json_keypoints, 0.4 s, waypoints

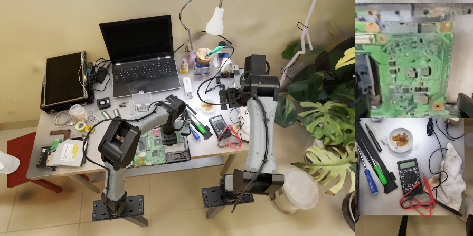R 273 -269 318, 46 0 -89, 3 -100 1, 98. L 290 -8 40, 6 1 -100, -100 -3 -6, 77. Camera -165 -22 972, 51 -3 -86, -11 -99 -2
{"right": {"points": [218.1, -269.5, 424.5, 271.7, -210.0, 317.4, 274.7, -328.2, 318.4]}, "left": {"points": [283.2, -9.4, 160.0, 241.5, -9.7, 37.4, 338.6, -6.5, 43.0]}}

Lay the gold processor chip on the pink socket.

{"right": {"points": [218.2, -269.5, 424.6, 271.8, -210.0, 317.5, 274.8, -328.2, 318.5]}, "left": {"points": [320.9, 2.4, 218.5, 291.9, -26.9, 95.7, 379.3, 14.9, 103.6]}}
